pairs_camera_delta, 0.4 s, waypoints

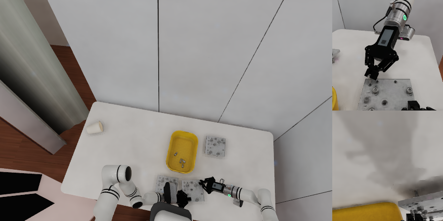R 193 395 1264, -79 -6 61, -43 76 -48, 8. L 122 472 1230, 80 22 56, 7 89 -45, 0. Camera 1359, 2 -46 -89

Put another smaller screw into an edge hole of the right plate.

R: position x=-1 y=+1 z=+3 rotation rx=+0.0 ry=+0.0 rz=-0.1 grip=-8 | L: position x=-2 y=+3 z=+2 rotation rx=-0.2 ry=-0.4 rz=+0.4
